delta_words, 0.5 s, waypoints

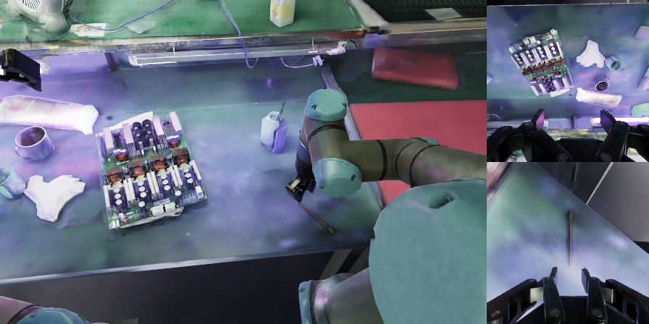R 158 743 463, 0 100 0, -74 0 -68, 42. L -392 377 446, -3 87 49, -100 1 -7, 87. Camera 807, 0 80 60, 100 0 0

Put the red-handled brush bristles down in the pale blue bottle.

R down 48 tipnear 1 cw 1 L open 1
